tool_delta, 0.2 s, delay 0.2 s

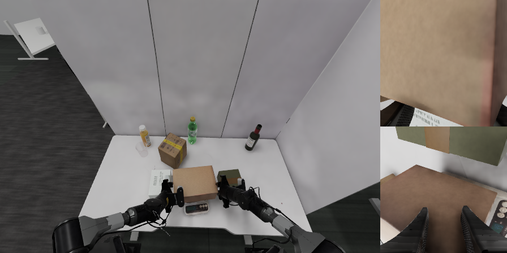R 145 820 313, -36 78 52, 9 58 -81, 30. L -83 826 300, 21 78 59, 12 58 -81, 61. Camera 956, 1 75 66, 100 -1 0

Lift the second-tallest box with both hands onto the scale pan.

R496516518500498498499 L526522511496513503499
